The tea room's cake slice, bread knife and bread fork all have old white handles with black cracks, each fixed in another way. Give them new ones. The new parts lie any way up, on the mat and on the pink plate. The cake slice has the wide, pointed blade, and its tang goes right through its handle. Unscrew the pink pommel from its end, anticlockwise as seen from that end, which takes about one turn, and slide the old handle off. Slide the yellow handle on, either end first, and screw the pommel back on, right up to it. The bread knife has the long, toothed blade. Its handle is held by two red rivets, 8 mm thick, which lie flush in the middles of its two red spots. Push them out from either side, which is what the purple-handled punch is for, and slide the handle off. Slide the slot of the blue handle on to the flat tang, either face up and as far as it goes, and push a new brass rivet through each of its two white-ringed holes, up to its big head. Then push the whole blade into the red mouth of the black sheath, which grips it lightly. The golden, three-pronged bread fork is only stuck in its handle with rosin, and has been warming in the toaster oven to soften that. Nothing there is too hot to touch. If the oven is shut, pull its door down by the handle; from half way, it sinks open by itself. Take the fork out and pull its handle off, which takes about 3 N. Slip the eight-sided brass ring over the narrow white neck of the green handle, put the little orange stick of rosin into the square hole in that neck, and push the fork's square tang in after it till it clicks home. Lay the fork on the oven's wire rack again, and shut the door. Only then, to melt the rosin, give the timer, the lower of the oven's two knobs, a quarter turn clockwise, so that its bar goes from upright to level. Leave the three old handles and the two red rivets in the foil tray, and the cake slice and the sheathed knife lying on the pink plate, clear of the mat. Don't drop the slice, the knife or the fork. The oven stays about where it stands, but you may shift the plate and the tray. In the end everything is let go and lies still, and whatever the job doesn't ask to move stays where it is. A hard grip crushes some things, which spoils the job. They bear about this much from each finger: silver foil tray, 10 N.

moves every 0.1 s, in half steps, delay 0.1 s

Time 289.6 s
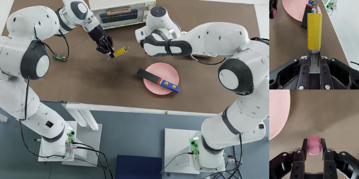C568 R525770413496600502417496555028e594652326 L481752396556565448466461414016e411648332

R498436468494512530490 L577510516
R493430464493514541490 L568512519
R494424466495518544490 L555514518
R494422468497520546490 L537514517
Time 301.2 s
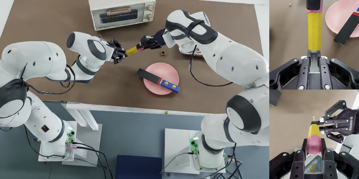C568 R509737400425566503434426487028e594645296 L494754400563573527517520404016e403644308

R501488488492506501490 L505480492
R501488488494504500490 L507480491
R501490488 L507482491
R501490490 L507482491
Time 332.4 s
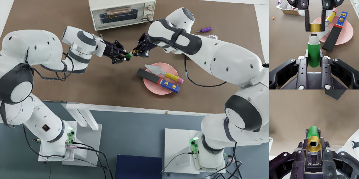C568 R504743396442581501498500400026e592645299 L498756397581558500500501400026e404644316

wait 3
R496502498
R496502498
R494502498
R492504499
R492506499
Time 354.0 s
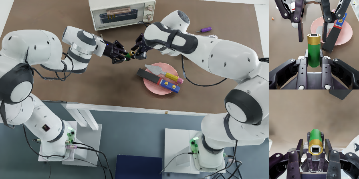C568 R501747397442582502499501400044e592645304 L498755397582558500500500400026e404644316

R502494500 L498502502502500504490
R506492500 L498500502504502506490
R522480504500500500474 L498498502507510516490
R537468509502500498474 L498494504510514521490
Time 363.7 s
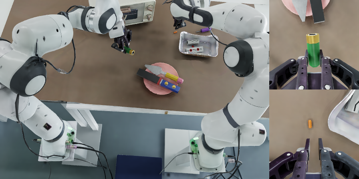C568 R566764454498600502532503405018e606662345 L494750403524596484438502422026e412646323

R496530522498492496500
R495530520498492496500
R495530520500492496500
R493530519500494496500
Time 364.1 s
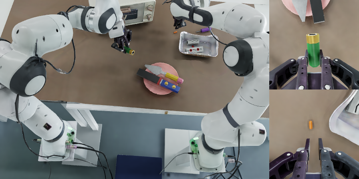C568 R566765455499600502533502406018e606663347 L494750403524596484438502422026e412646323

R495524514
R497516508
R500504504
R502496500
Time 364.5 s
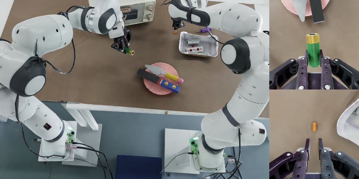C568 R565769457500600501535501406018e605666350 L494751403524596483438502422026e412646323

R504492496
R504492494
R501494492
R501494492
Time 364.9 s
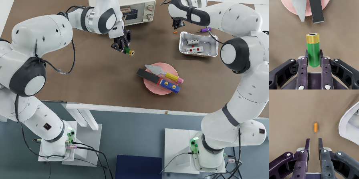C568 R565768457500600502535502406018e606666350 L494750403524596483438502422026e412646323

R501494492
R501494492
R502494494
R502496494
R502498494
R502502494
R502502494
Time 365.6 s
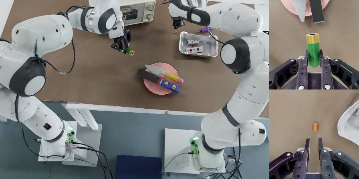C568 R565767457500600502535502406018e605666349 L494750403524596483438502422026e412646323

R500504494
R500502498
hold
hold
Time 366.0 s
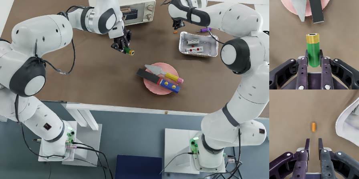C568 R565768456500600501535501406018e605665349 L494750403524596483438502422026e412646323

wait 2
R500504502
R500508504
R500520504
R500532504
R500544506
R501550508
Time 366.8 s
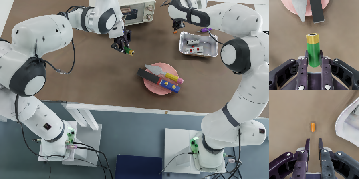C568 R565770455500600501535501406018e605665349 L494751403524596484438502422026e412646323

R501544510
R499544514
R497542516
R495542518
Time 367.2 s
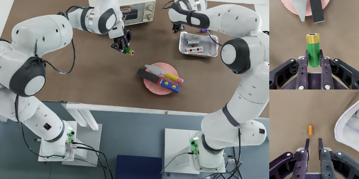C568 R566774455500600501536501407018e606666350 L494751403524596484438502422026e412646323

R495536518
R493534519
R493534517
R493536517
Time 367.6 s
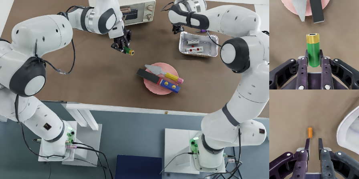C568 R566777455500600501536501407018e606667351 L494751403524596484438502422026e412646323

R493534517
R493532517
R493528517
R493524517
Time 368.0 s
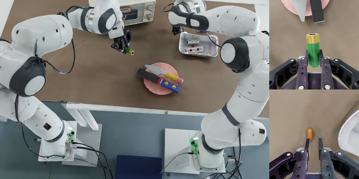C568 R566779455500600501536501407018e606667351 L494751403524596484438502422026e412646323

R493522517
R493520517
R493520517
R493518517
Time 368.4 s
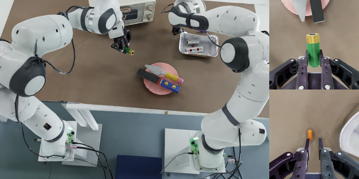C568 R566780455500600502536502407018e606668352 L494751403524596484438502422026e412646323

R495514512
R497510510
R497504510
R499500508
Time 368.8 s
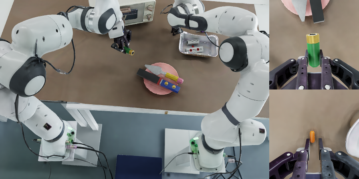C568 R565781457500600502535502406018e606669353 L494751403524596484438502422026e412646323

hold
hold
R502500496
R502500496
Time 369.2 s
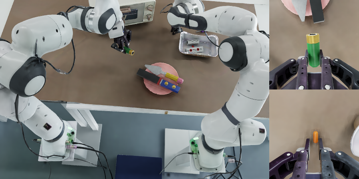C568 R565781457500600502535502406018e606670354 L494751403524596484438502422026e412646323

R502500496
R502500496
R502500496
R502500496
R502500496
R502500496
R502500496498498500481
R502500496498498500481
R502500496498498500482
R498500500500498502493
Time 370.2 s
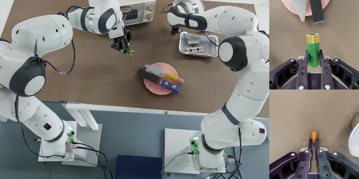C568 R566782457500600501535501406007e606670354 L494751403524596484438502422026e412646323

R498500500500498502493
R498500500500498502493
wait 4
R498494500
R498488500
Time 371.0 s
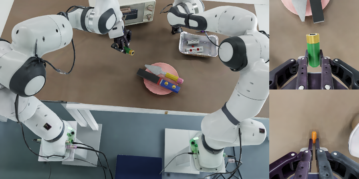C568 R566782457500600501536501407007e606670354 L494751403524596484438502422026e412646323

R498468498
R498448496502498500493
R495428486504490498493
R494412472506484496493
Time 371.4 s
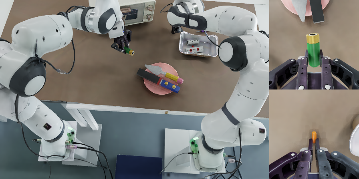C568 R565780458500600502538502407007e605669353 L494751403524596484438502422026e412646323

R493406452507474489493
R495408436511466485493
R498418420513458481493
R502426410514454477493
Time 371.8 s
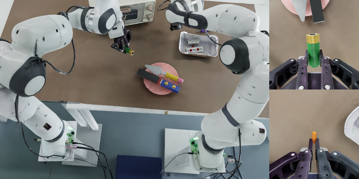C568 R561769454503600506552504415007e604664347 L494751403524596484438502422026e412646323

R504432410516454475493
R506434411516452475493
R506436413516452473493
R508436415516452473493
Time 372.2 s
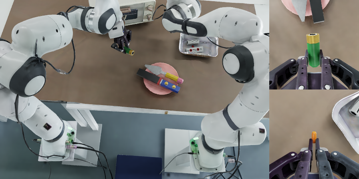C568 R558762444511599512572501430007e601656336 L494751403524596484438502422026e412646323

R508436415516454473493
R506436417514454471493
R506436417514454469493
R504438419514454469493
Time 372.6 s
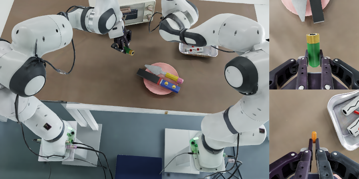C568 R555755434518596520586494450007e599650324 L494751403524596484438502422026e412646323

R500442420514454467493
R496446420512454467493
R490452418512456465493
R486458419510456465493
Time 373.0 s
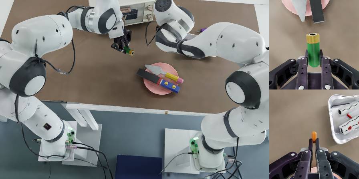C568 R551749425525593528595483472007e596647313 L494751403524596484438502422026e412646323

R484462419509458463493
R484464421507458461493
R484464423507460459493
R484464423507460459493
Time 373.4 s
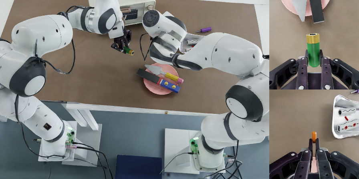C568 R544746415531588536595469495007e593645305 L494751403524596484438502422026e412646323

R483464425505462458493
R483464427505462458493
R483464429505464458493
R483464429505464458493
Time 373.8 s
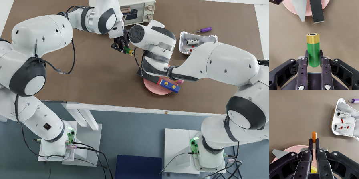C568 R536743405538582543586452514007e591645300 L494751403524596484438502422026e412646323

R483464431503464456493
R483462433503464456493
R481462435503466456493
R477460437501466456493
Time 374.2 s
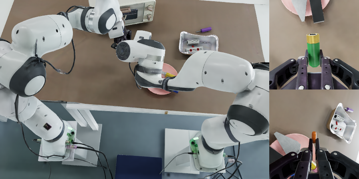C568 R530741395545574549571436531007e590645298 L494751403524596484438502422026e412646323

R474462444501468454493
R466468450499468454493
R458484469495470454493
R451502487491472455493
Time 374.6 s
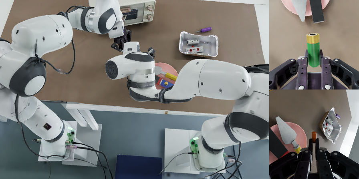C568 R526736386552563558547422542007e588646299 L494751403524596484438502422026e412646323

R445520510489476457493
R440534526487478461493
R452536526488486473493
R456536525488492479493
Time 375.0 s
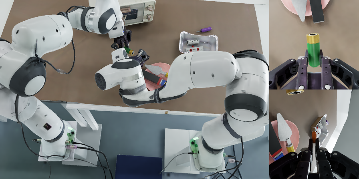C568 R518738387556554563524417550007e584650313 L494751403524596484438502422026e412646323

R464524525493494480493
R468510522497494482493e459534549
R473502516499494486493e468524528
R477496514501496490493
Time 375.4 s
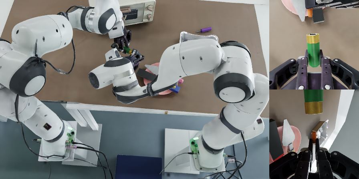C568 R513743390558554562516419556007e579655325 L494751403524596484438502422026e412646323

R481490511503498492493
R483490513506498494493
R483492513504498494493
R485494513504500494493
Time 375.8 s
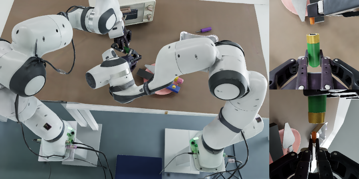C568 R511744391558553563514418556007e576657328 L494751403524596484438502422026e412646323

R487494513504500496493
R487494511504500496493
R491492509504500496493
R494488506506500496493
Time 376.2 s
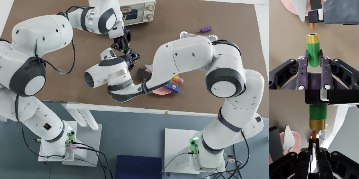C568 R509745393558553562513419557007e575659329 L494751403524596484438502422026e412646323

R496486504506500496493
R498486504506500496493
R498486504506500498493
R498486504506500498493
